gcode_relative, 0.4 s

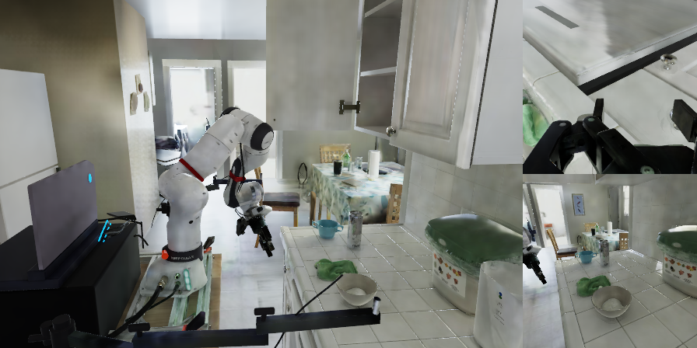R 335 253 -33, 31 -71 -63, -2 66 -75, 65. Camera 130 -1042 646, 12 96 -24, 99 -12 0

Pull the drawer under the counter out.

G91 G1 X5.6 Y31.8 Z-35.6 A-4.7 B-1.6 C1.9 S66.2
